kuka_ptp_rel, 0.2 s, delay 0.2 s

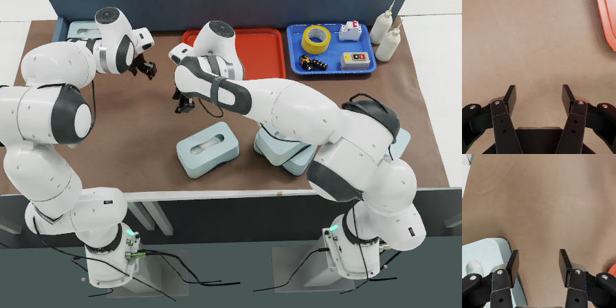R joints -74 -22 119 -106 50 128 -77, 366 169 184, -6 45 -89, 98 18 2, 50. L joints 2 3 -16 -130 -3 144 12, 563 318 85, 15 -7 -99, -34 -94 1, 61. Camera -292 11 1175, 43 -1 -90, -2 -100 0

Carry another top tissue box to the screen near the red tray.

R: PTP_REL {A1 3.67, A2 6.42, A3 -3.35, A4 -2.26, A5 -8.00, A6 0.58, A7 2.47}
R: GRIP(50.4)
L: PTP_REL {A1 -1.67, A2 -2.45, A3 -1.14, A4 -1.83, A5 -1.00, A6 -0.32, A7 -0.37}
L: GRIP(56.1)
